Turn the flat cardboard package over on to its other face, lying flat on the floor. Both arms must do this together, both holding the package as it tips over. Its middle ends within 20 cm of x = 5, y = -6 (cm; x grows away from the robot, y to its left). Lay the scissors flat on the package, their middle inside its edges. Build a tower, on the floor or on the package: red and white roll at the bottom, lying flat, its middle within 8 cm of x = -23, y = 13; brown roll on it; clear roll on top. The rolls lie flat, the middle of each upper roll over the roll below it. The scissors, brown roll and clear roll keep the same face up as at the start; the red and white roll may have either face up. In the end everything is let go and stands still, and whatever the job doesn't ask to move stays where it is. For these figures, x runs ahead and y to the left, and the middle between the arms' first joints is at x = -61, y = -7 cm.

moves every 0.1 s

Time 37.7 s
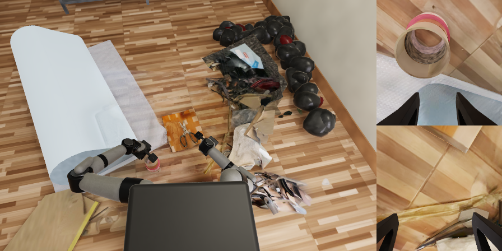C561 R531820387499598521568485572074e571761312 L433802366499600501439500421036e398698302

hold
hold
hold
hold
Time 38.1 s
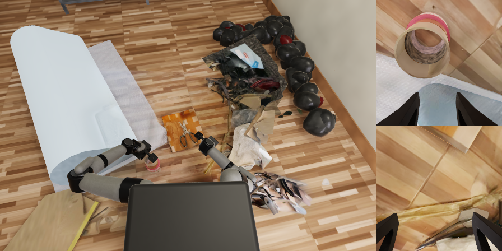C561 R531820387499598521568485572074e571761312 L433802366499600501439500421036e398698302

hold
hold
hold
hold
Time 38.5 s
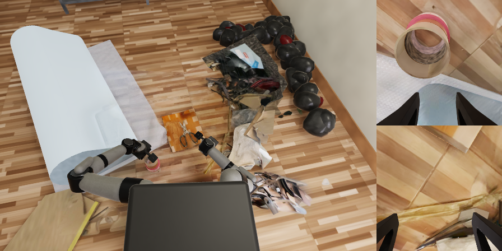C561 R531820387499598521568485572074e571761312 L433802366499600501439500421036e398698302

done
